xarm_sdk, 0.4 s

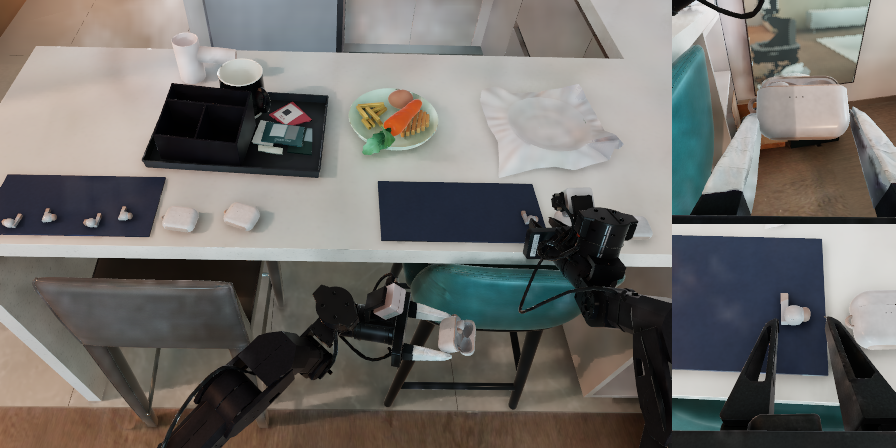R 582 -336 41, 90 10 -42, 12 -99 0, 33. L 370 -156 3, -14 -98 10, -99 15 1, 60. Camera 5 15 751, 61 2 -79, 6 -100 2
right.set_servo_cartesian([581.5, -336.5, 40.5, 179.5, -64.9, 7.1])
right.set_gripper_position(278)
left.set_servo_cartesian([370.0, -156.0, 2.8, 2.9, -84.4, 78.7])
left.set_gripper_position(501)

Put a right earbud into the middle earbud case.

right.set_servo_cartesian([592.1, -333.5, 28.0, 179.4, -65.2, 6.7])
right.set_gripper_position(288)
left.set_servo_cartesian([368.8, -156.0, 4.7, 1.8, -84.3, 80.0])
left.set_gripper_position(159)
